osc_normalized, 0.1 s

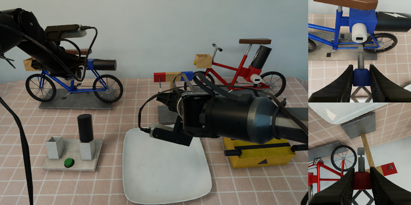R 386 -54 162, 77 0 -64, 17 96 21, 24. L 484 261 185, 47 -7 -88, -4 -100 6, 24. Camera 15 16 541, 70 1 -72, 0 -100 -2

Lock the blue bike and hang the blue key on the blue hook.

[-0.008, 0.075, -0.019, -0.067, -0.020, 0.089, 1.00, 0.000, 0.000, 0.000, 0.000, 0.000, 0.000, 1.00]
